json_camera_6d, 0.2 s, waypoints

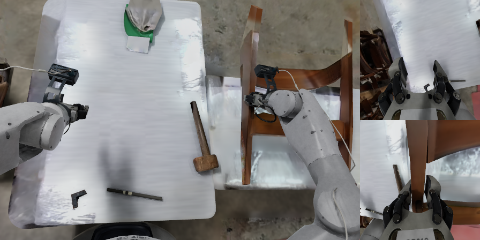R 261 -82 994, -30 -17 94, 94 10 32, 28. L -313 -43 779, -4 -25 97, 97 23 10, 70. Camera 1002, 18 -38 -91
{"right": {"position": [0.261, -0.082, 0.994], "rotation": [0.148, -0.980, -0.129, 0.943, 0.101, 0.317], "gripper": 0.028}, "left": {"position": [-0.313, -0.043, 0.779], "rotation": [0.250, -0.940, -0.232, 0.967, 0.233, 0.098], "gripper": 0.070}}

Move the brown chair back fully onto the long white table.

{"right": {"position": [0.274, -0.071, 1.014], "rotation": [0.139, -0.982, -0.130, 0.953, 0.097, 0.287], "gripper": 0.000}, "left": {"position": [-0.313, -0.043, 0.779], "rotation": [0.249, -0.940, -0.234, 0.968, 0.233, 0.097], "gripper": 0.070}}
